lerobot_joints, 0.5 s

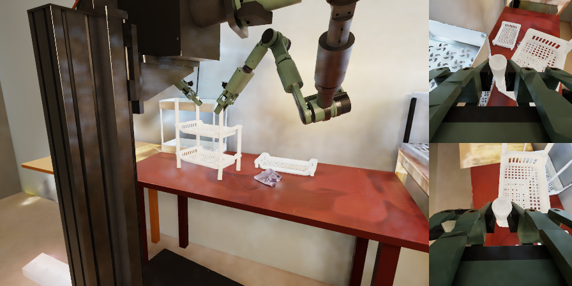R joints 141 -95 -105 -100 51 109 -23, 322 35 309, 1 59 -80, 100 -2 -1, 16. L joints 58 72 -85 -110 -58 91 19, 498 270 315, 30 -64 -71, -90 -43 0, 17. Camera -568 -495 429, 82 51 -24, 53 -85 1
{"right_j1.pos": 140.7, "right_j2.pos": -95.2, "right_j3.pos": -104.7, "right_j4.pos": -99.8, "right_j5.pos": 51.4, "right_j6.pos": 109.4, "right_j7.pos": -23.0, "right_grip.pos": 22, "left_j1.pos": 57.8, "left_j2.pos": 72.2, "left_j3.pos": -85.1, "left_j4.pos": -109.7, "left_j5.pos": -57.9, "left_j6.pos": 90.7, "left_j7.pos": 18.6, "left_grip.pos": 22}

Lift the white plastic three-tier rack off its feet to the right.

{"right_j1.pos": 144.4, "right_j2.pos": -96.0, "right_j3.pos": -102.2, "right_j4.pos": -100.4, "right_j5.pos": 53.1, "right_j6.pos": 113.4, "right_j7.pos": -19.9, "right_grip.pos": 0, "left_j1.pos": 54.0, "left_j2.pos": 70.5, "left_j3.pos": -85.4, "left_j4.pos": -111.4, "left_j5.pos": -60.2, "left_j6.pos": 93.5, "left_j7.pos": 14.8, "left_grip.pos": 0}
